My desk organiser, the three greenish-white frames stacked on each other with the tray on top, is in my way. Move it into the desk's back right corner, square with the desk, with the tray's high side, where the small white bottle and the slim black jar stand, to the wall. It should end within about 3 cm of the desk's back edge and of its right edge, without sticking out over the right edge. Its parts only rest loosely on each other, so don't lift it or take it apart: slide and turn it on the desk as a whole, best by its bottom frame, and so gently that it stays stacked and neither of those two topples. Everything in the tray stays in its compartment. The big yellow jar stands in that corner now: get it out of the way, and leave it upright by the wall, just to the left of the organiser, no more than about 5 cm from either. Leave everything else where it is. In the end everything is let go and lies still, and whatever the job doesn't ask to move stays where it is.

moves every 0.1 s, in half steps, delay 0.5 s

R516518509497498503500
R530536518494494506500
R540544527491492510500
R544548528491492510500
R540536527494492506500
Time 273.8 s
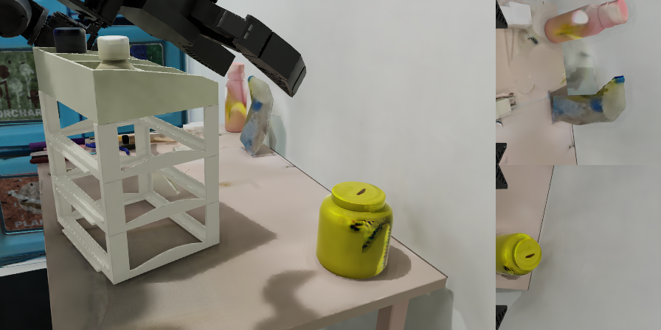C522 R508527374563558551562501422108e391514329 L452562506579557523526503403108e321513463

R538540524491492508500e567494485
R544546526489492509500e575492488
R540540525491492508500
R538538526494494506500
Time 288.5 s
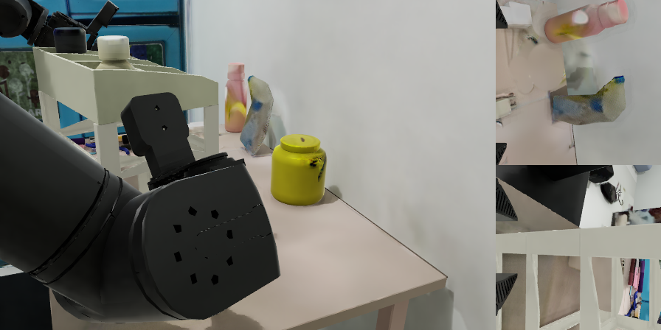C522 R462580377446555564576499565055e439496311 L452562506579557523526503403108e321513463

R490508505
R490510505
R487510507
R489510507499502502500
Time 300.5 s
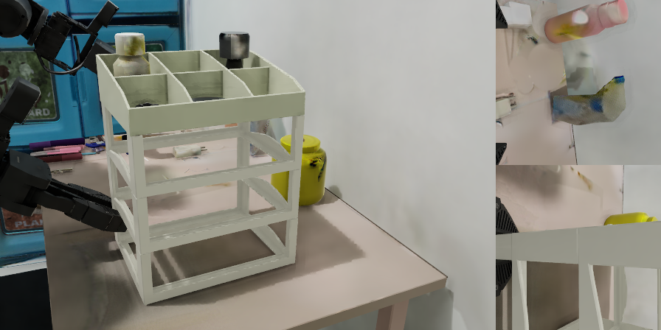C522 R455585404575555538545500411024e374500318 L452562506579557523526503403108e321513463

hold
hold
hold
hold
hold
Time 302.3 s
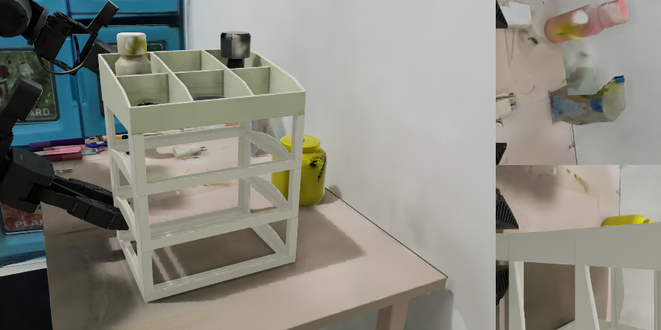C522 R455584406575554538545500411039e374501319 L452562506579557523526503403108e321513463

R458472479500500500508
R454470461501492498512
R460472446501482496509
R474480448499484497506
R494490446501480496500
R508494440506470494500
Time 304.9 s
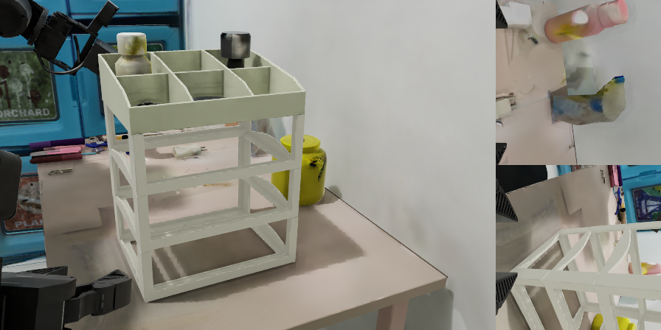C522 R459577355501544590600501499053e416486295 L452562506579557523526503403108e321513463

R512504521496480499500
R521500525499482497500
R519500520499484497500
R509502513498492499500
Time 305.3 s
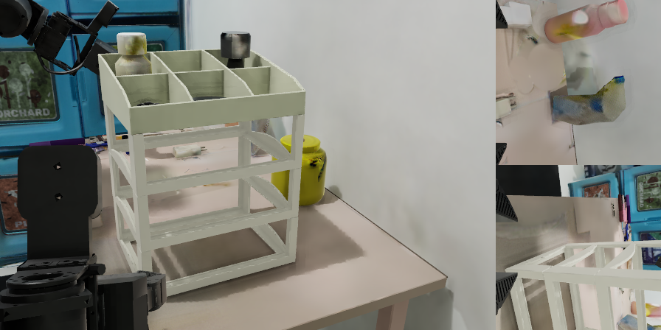C522 R466577355480546586597501523053e426493302 L452562506579557523526503403108e321513463

R509500511498494499500
R503502509498490499500
R509500513500490500500
R508502515500490500500
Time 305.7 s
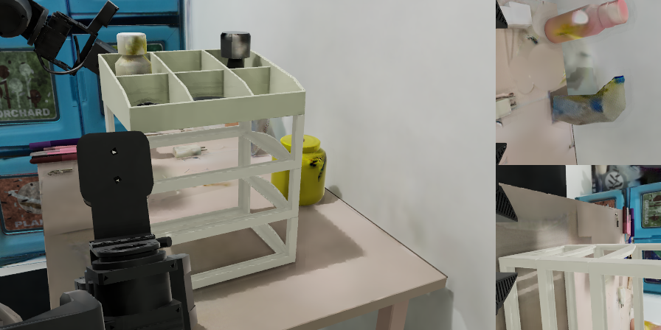C522 R469578358470548582594500535053e431495306 L452562506579557523526503403108e321513463

R509502513498490499500
R507502511499494497500
R502502507
R497502503
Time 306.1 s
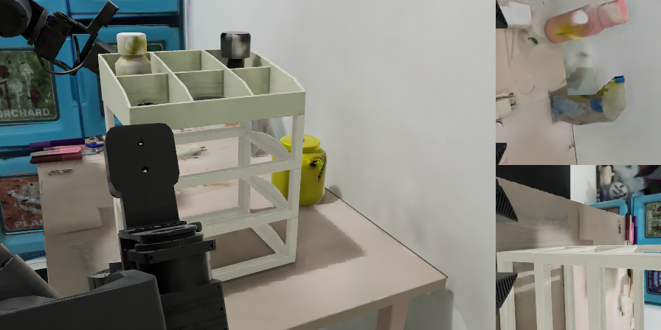C522 R471578360465549580592500540053e434497309 L452562506579557523526503403108e321513463

R496502501
R496502501
R497502503
hold
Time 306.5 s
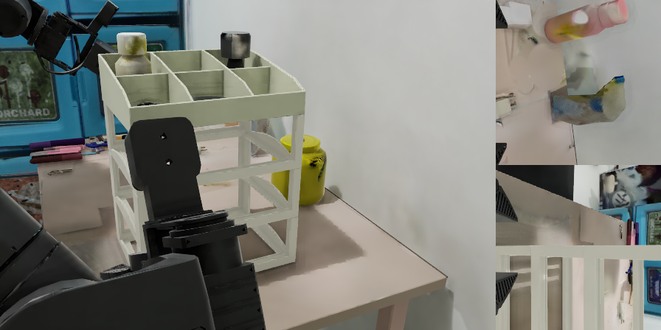C522 R473578362462550578590500544053e437498312 L452562506579557523526503403108e321513463

hold
hold
hold
R493510517
R486520531
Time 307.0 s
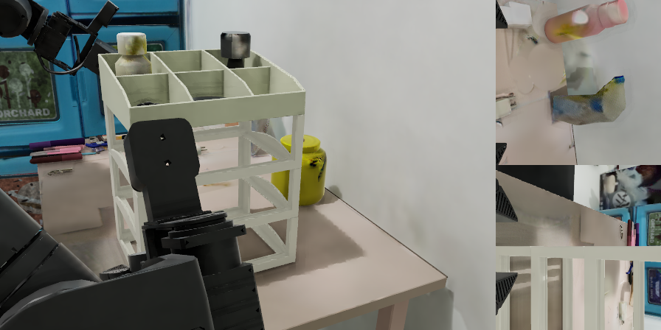C522 R472578362461550577589500545053e437498312 L452562506579557523526503403108e321513463

R485516522
R486514517
R488516519499498502500
R485516521
R493512517
R495510511
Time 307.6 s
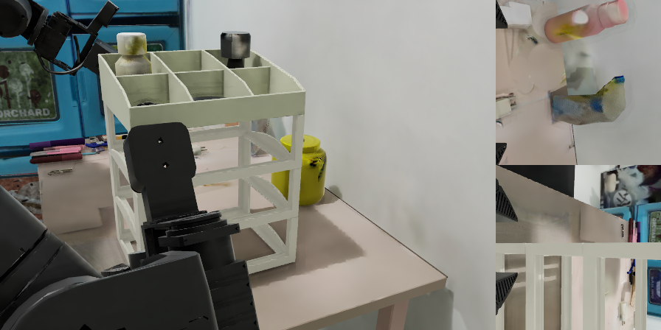C522 R471580366462550577589499545053e437499313 L452562506579557523526503403108e321513463

R495508511
R495508511
R495508511
R495508509
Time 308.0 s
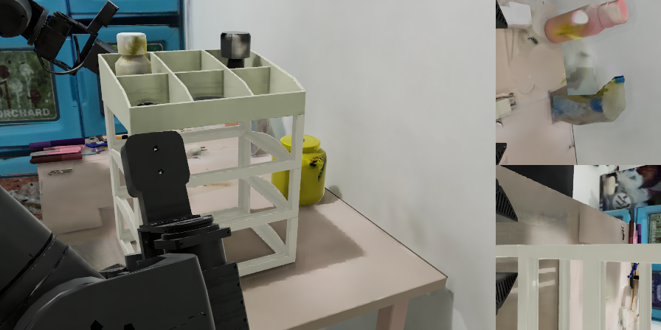C522 R469583370460550577589500546053e436501314 L452562506579557523526503403108e321513463

R498506508
R499504504500500500460
R500500500500500500460
R501500498500500500460
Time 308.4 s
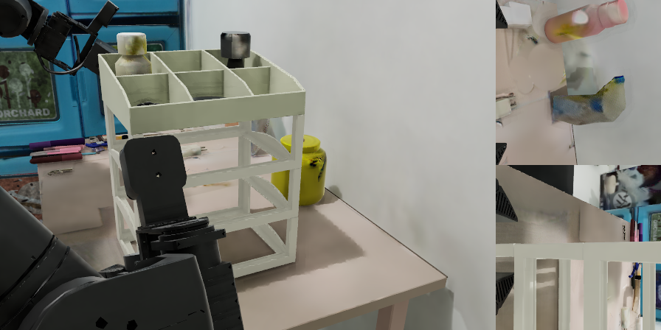C522 R468585372460550577589500546053e436501315 L452562506579557523526503403108e321513463

R499500497500500500474
R501500498500500500487
R500500500500500500492
R500500500500500500492
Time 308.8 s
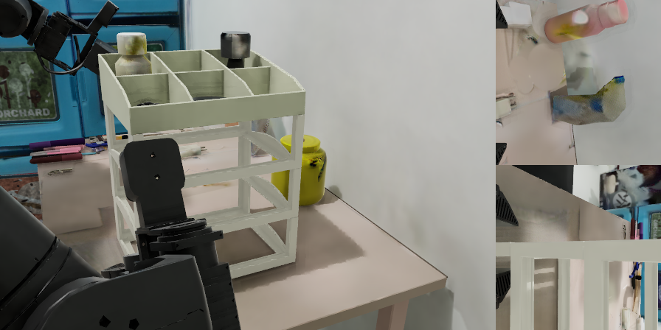C522 R467586374460550577589500546035e436502316 L452562506579557523526503403108e321513463

R500500500500500500492
hold
hold
hold
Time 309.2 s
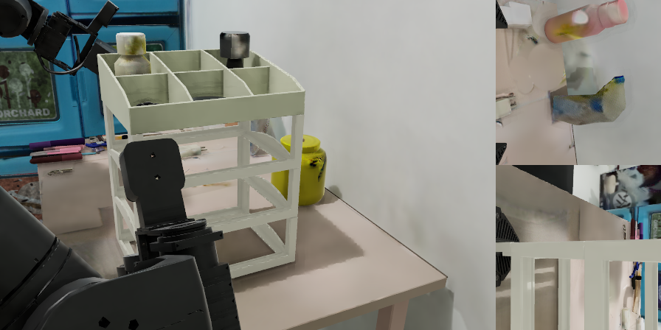C522 R467586374460550577589500546008e436502316 L452562506579557523526503403108e321513463

hold
R497500501500504500492
R497500503500510500492
R495500503500510500492
R494500505500510500492
R494500506499512502492
R494500505499512502492
R492500504500510500492
R492500504500510500492
R494500506500510500492
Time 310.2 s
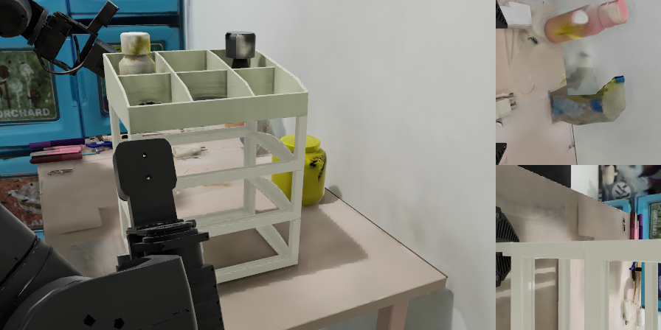C522 R467586375465550579591500540008e433501313 L452562506579557523526503403108e321513463

R494500506500512500492
R494500506500512500492
R494500505499510502492
R494500505499510502492
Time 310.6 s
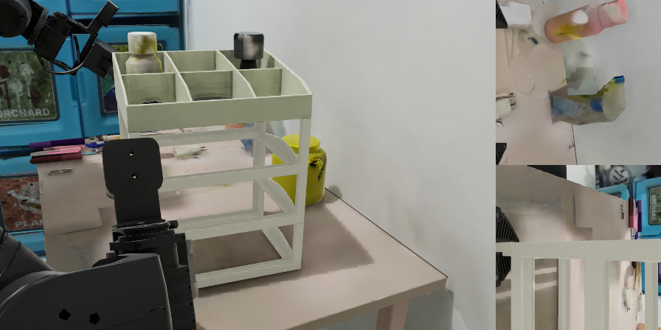C522 R467586376472550582594500533008e430498309 L452562506579557523526503403108e321513463

R496500507500512500492
R496500507500512500492
R496500507500510500492
R496500507500510500492
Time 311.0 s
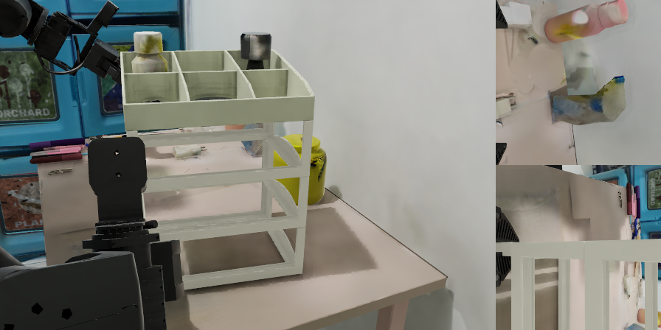C522 R466586377478550584597500525008e427496305 L452562506579557523526503403108e321513463

R498500508500512500492
R498500508498512499492
R496500507498510499492
R498500506500510500492
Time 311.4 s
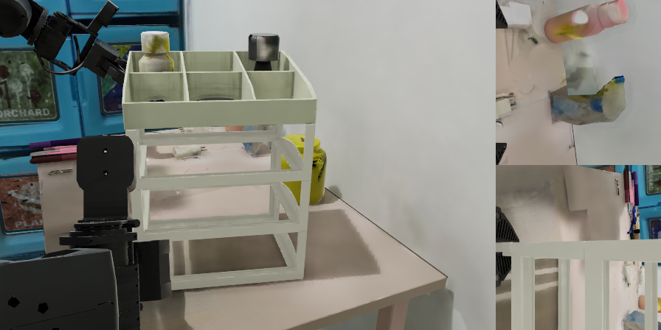C522 R466586379485550586599500517008e425494303 L452562506579557523526503403108e321513463

R500502506500512500492
R504500508500514500492
R500500508499512502492
R498500508499512502492
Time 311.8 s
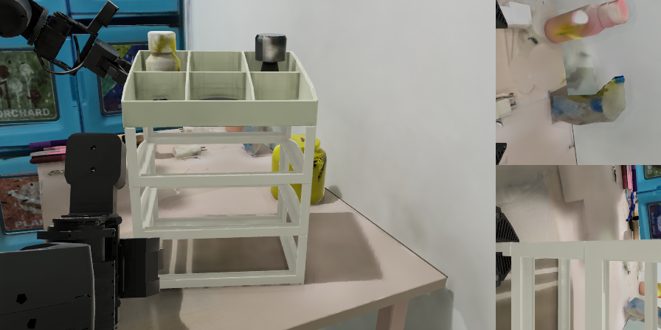C522 R466586381492550586600500509008e423492301 L452562506579557523526503403108e321513463

R499500510500512500492
R500500508498512499492
R499500510498512499492
R500500508500510500492e480500498
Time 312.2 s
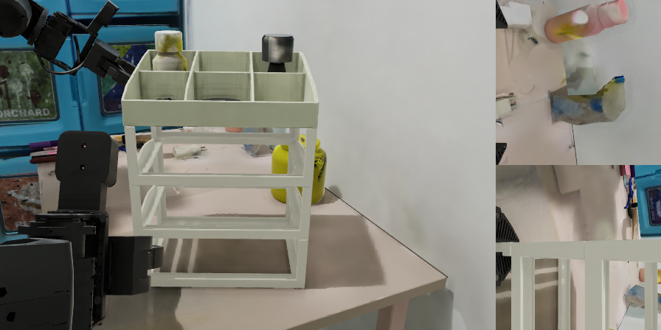C522 R466586382499550587600500501008e421491299 L452562506579557523526503403108e321513463

R502500507500512500492e480502498
R506500508500514500492
R503500509500512500492
R503500511500512500492
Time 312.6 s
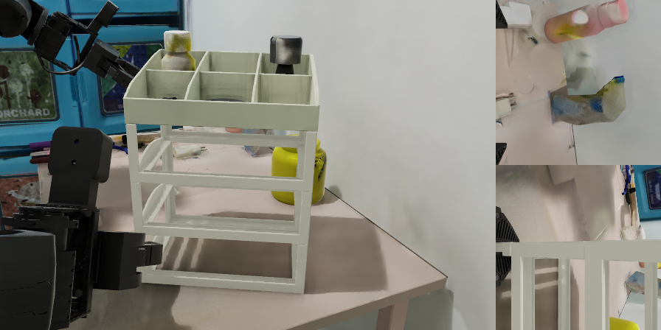C522 R466586384507550586600500492008e418490298 L452562506579557523526503403108e321513463

R501500511500512500492
R500500513500512500492
R500500513500512500492
R500500513500512500492
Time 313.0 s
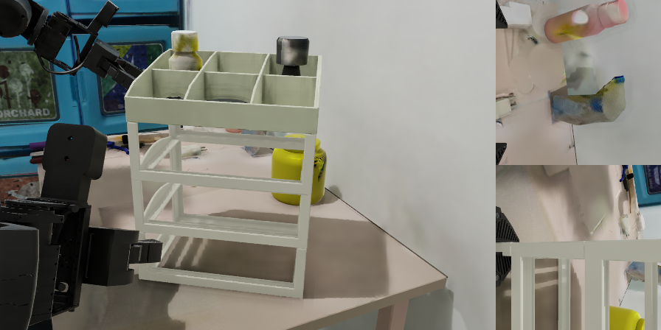C522 R467586386514550586599500484008e415490298 L452562506579557523526503403108e321513463

R501500511498512499492
R501500511498512499492
R503500509500512500492
R506502508500512500492
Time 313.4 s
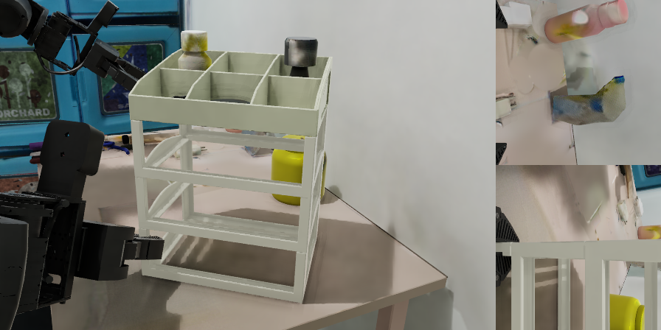C522 R467586388521550584597500475008e413490298 L452562506579557523526503403108e321513463

R508500509500512500492
R507500511498512499492
R505500510498512499492
R505500510500512500492
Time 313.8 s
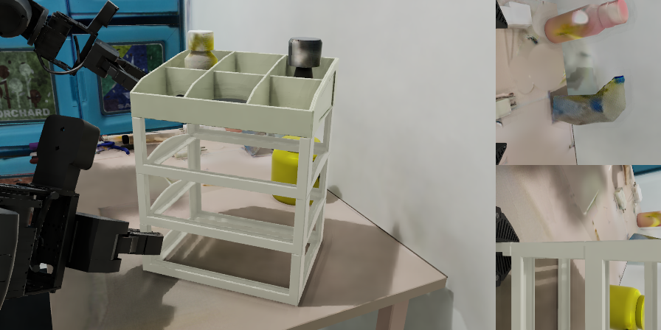C522 R468586391528550582595500467008e411490298 L452562506579557523526503403108e321513463

R508500509500514500492
R507500511500514500492
R505500510500512500492
R505500510500510500492
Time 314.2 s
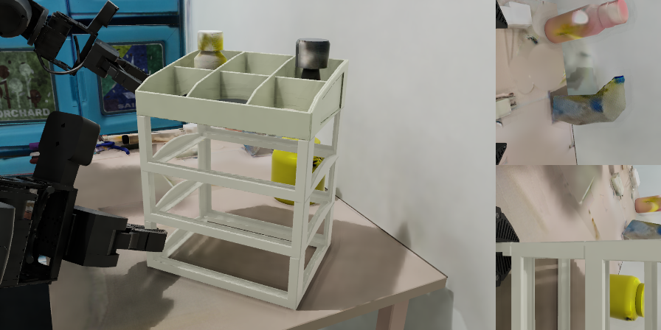C522 R469586393535550579592500460008e408492299 L452562506579557523526503403108e321513463

R505500512497510501492
R502500507497508501492
Re486504504
Re488504505
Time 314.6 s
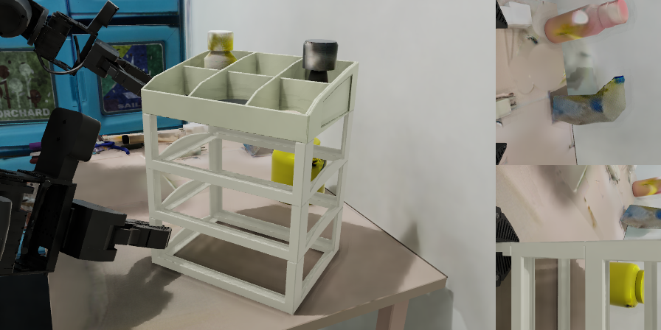C522 R471586395542549576587500451008e406493300 L452562506579557523526503403108e321513463

hold
hold
hold
hold
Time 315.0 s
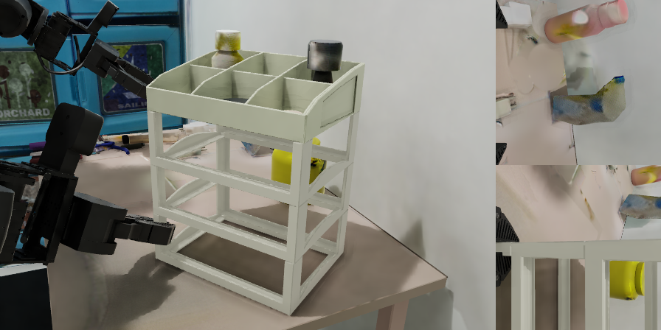C522 R472586397546550573585500447008e404494301 L452562506579557523526503403108e321513463

hold
hold
R503500503501504498492
R506500508501508498492
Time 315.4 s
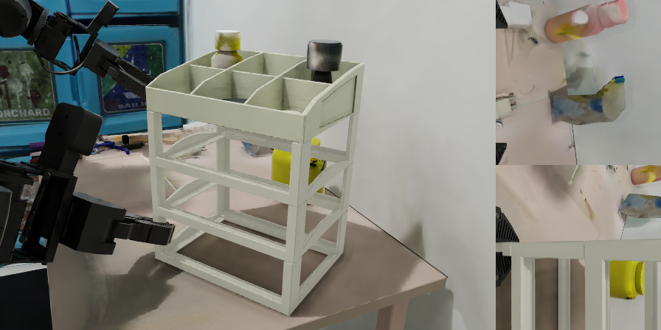C522 R472586397546550573584500446008e402495301 L452562506579557523526503403108e321513463

R507500513500512500492
R510498514500512500492
R510498514500510500492
R510498514501510498492
R510498516503510499492
R510498516502510501492
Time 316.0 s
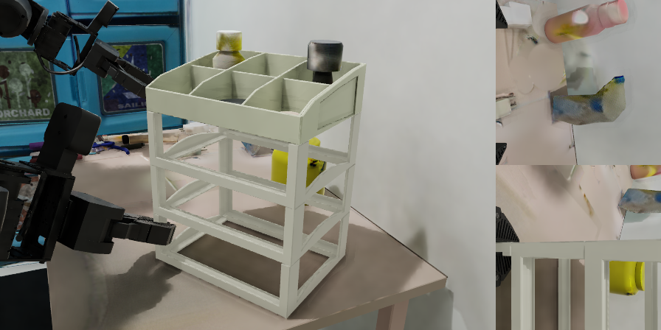C522 R472586397550550571582500443008e401496302 L452562506579557523526503403108e321513463

R510498516500510500492
R510498516500512500492
R512498516500512500492
R512498516503510499492
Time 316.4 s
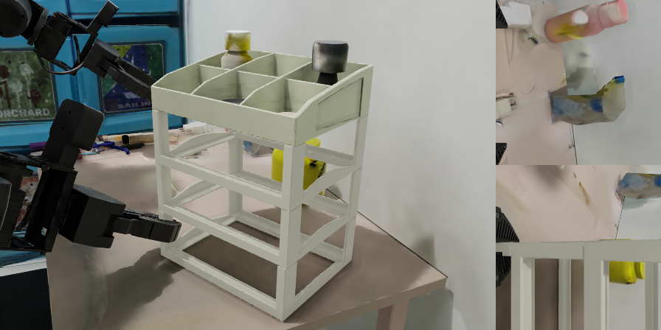C522 R474586399555550567577500436008e399498304 L452562506579557523526503403108e321513463

R512498514503510499492
R512498514500510500492
R512498516500510500492
R512498516501510498492
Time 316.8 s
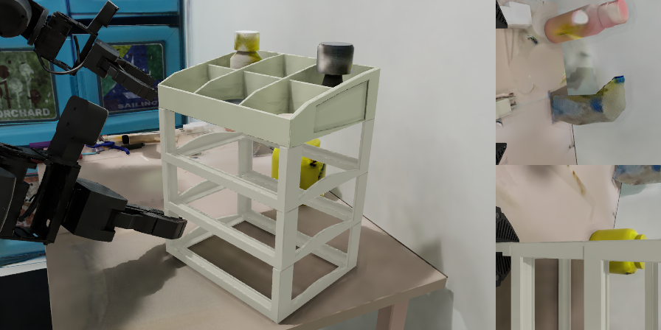C522 R476586401560550562571500430008e396500307 L452562506579557523526503403108e321513463

R512498516501510498492
R512498516500510500492
R512498516502510501492
R512498514502510501492
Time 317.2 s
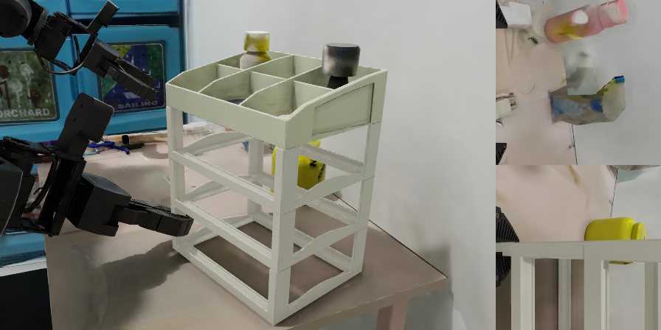C522 R478586403565550557566500425008e394503311 L452562506579557523526503403108e321513463

R515498513500510500492
R514498515501510498492
R517498514501508498492
R517498514500508500492
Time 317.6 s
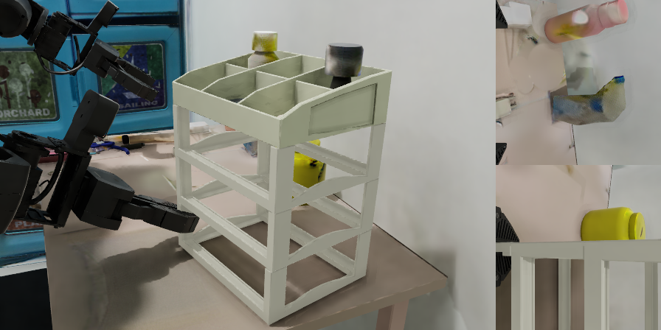C522 R480586406570550551560500420008e393506315 L452562506579557523526503403108e321513463

R519498514500508500492e494514525
R516498515502506501492
R519498512501506498492
R522498511501506498492
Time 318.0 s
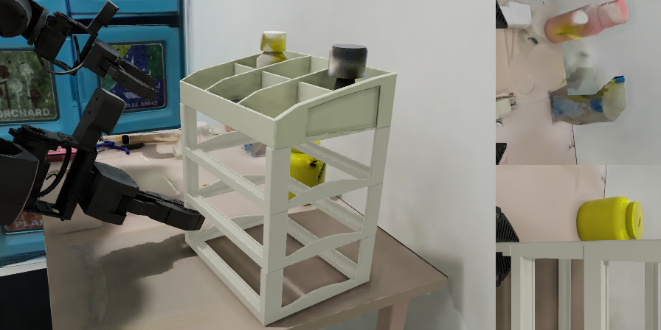C522 R483586407573550546553500415008e391508319 L452562506579557523526503403108e321513463

R521498513500506500492
R519498512
R519498512501504498492
R522498511
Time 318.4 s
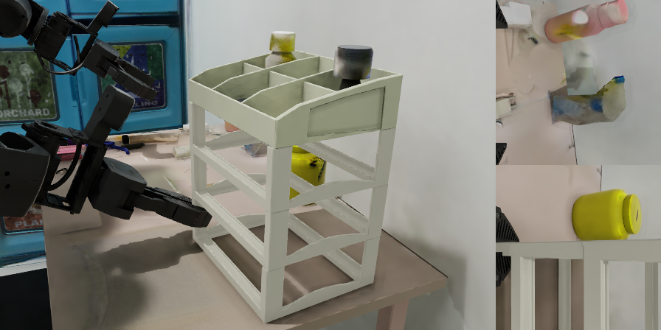C522 R485586409575550542549500413008e391511323 L452562506579557523526503403108e321513463

R521498513500504500492
R521498513
R521498513e526508504
R522498511501502498492e529506503
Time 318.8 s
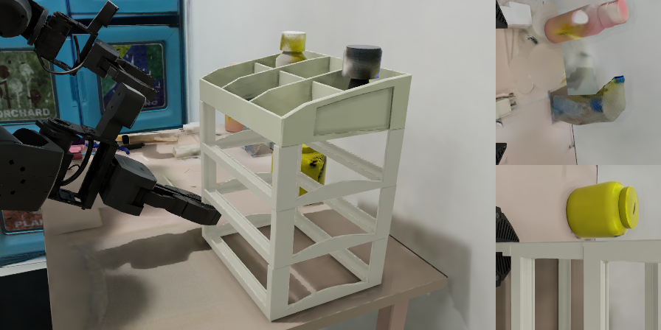C522 R489586411577550539546500411008e392513327 L452562506579557523526503403108e321513463

R522496511
R521498513
R523498513502502501492
R521496513
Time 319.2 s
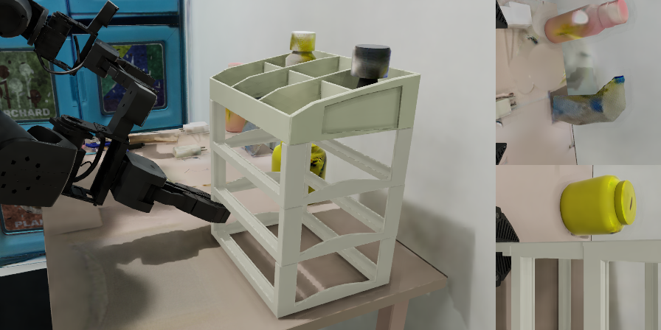C522 R493586413578550537543500410008e393514329 L452562506579557523526503403108e321513463

R522496511
R524498511e526504504
R524496511e530504503
R521496513
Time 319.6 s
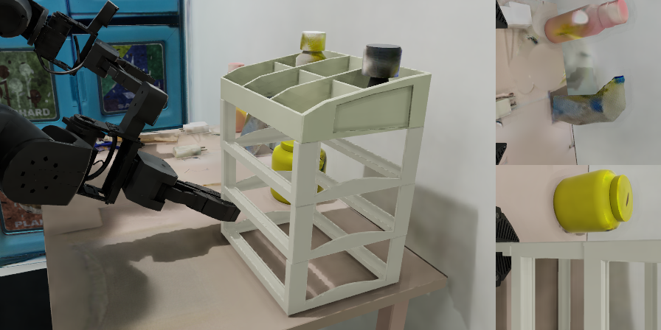C522 R496586415578550537543500410008e397516330 L452562506579557523526503403108e321513463

R521496513
R523496513
R523496513
R523496513
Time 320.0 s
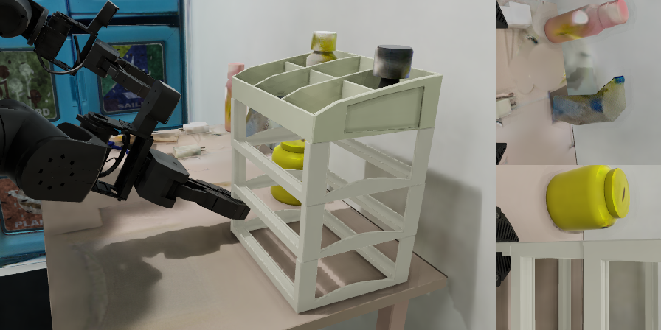C522 R500586416579550536541500409008e400517332 L452562506579557523526503403108e321513463

R521496513
R520496510
R516496509e523500501
R517496507e523500499
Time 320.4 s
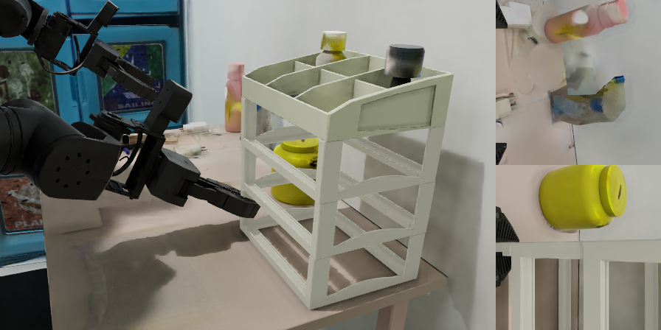C522 R504586418578550536542500409008e404517333 L452562506579557523526503403108e321513463

R516496509
R514496510
R510496509
R506496508
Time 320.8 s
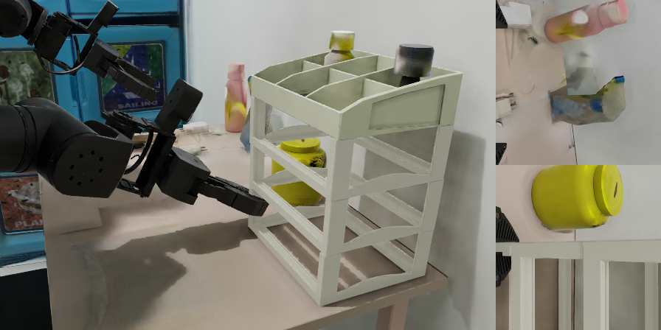C522 R507586419578550536542500409008e406518335 L452562506579557523526503403108e321513463

R502496507
R502496507
R502496507
R501496504
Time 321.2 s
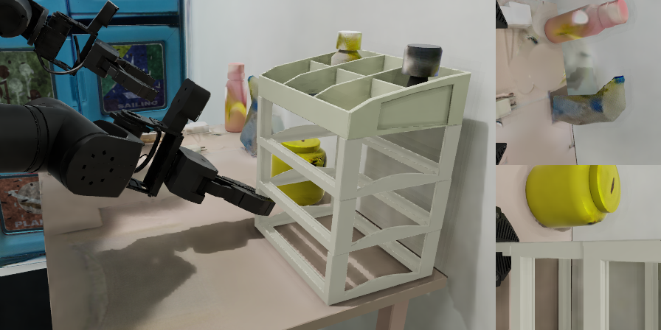C522 R510586420579550536542500409008e409518335 L452562506579557523526503403108e321513463

R501496504
R501496503
R501496503
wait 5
R502498501501500498530
R502498501499500497530
R499506497497500501525
R494510498499500502510
R496504499
R497506497
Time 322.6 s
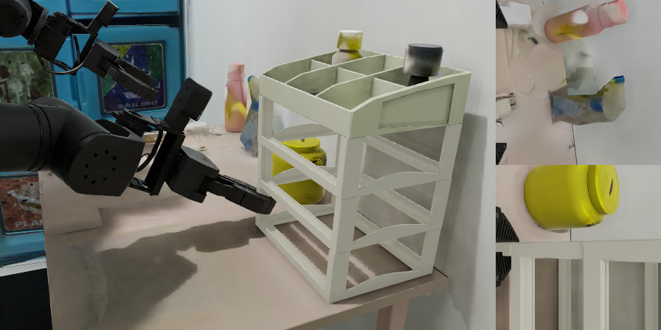C522 R510585421579550537542500409010e410518336 L452562506579557523526503403108e321513463

R496506499
R496504499
R476488490499500502520
R456472480500500500520
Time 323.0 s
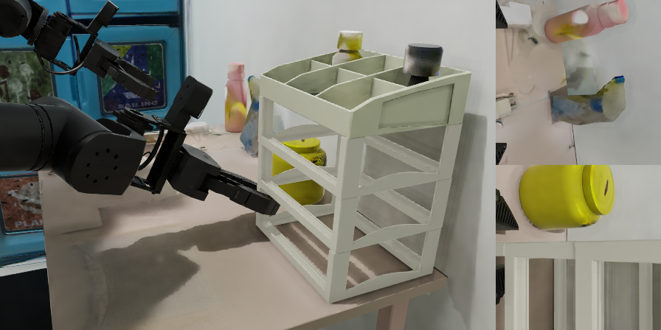C522 R511585421579549537542500409037e410519336 L452562506579557523526503403108e321513463

R446466473500500500540
R448472471500500500534
R457474476500500500523
R470482480498500499509
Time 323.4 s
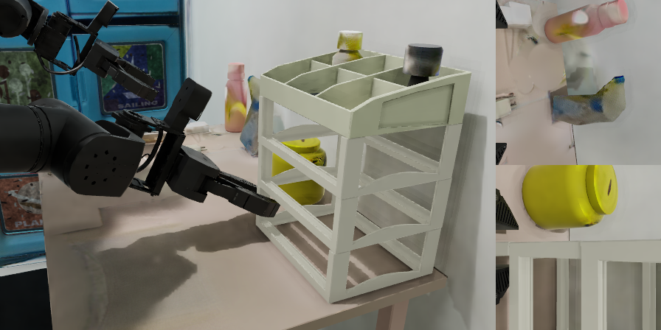C522 R509585421579550536542500409039e409518335 L452562506579557523526503403108e321513463

R478484485498500499525
R481486486500500500523
R483488488500500500518
R487490488500500500508
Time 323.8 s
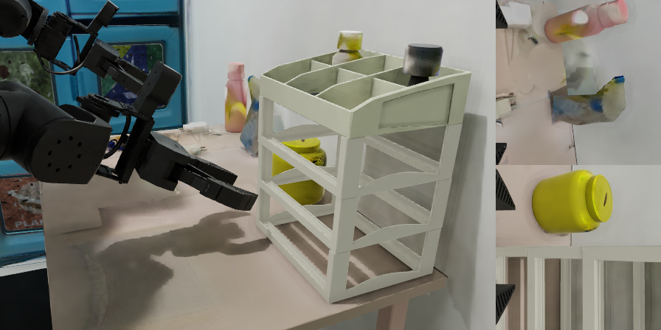C522 R499579417579550537542500409079e403515328 L452562506579557523526503403108e321513463

R490492491
R492494491e485496495
R492492491e484496497
R492494491
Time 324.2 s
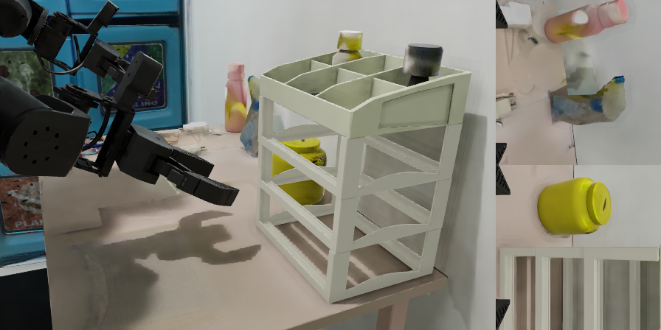C522 R494576414579550537542500409103e400513323 L452562506579557523526503403108e321513463

R492494491
R498496493
R501498496
R503498497
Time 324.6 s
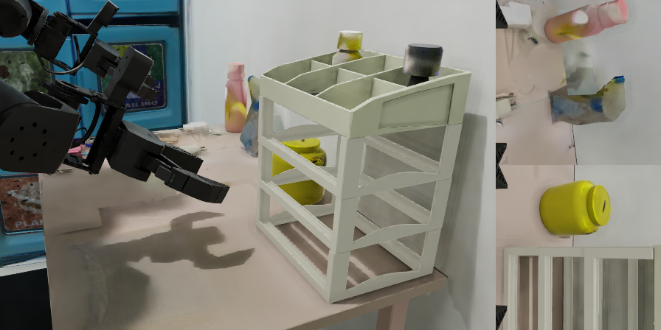C522 R492574413578550537543500410108e398511321 L452562506579557523526503403108e321513463

R503498497
R503498497
R503498497
R503498497
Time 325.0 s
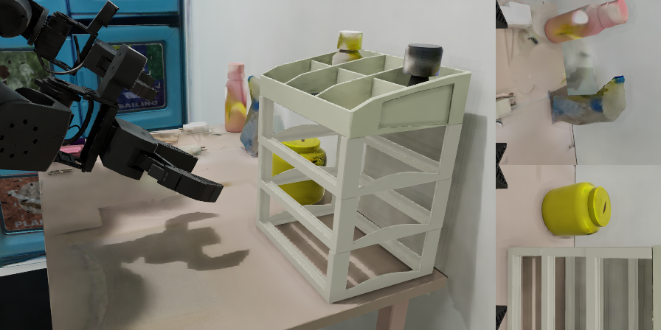C522 R490573412578550537542501409108e396510320 L452562506579557523526503403108e321513463

hold
hold
hold
hold
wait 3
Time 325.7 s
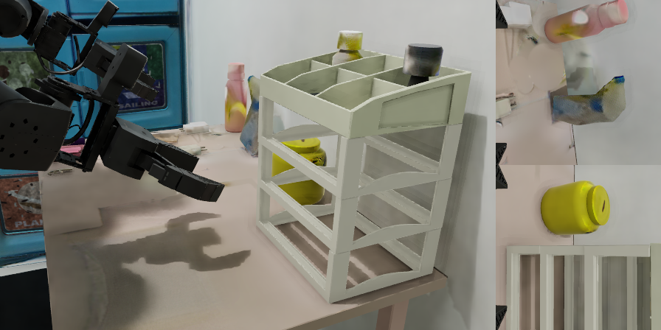C522 R490573412579550537542500409108e396510320 L452562506579557523526503403108e321513463

hold
hold
hold
hold
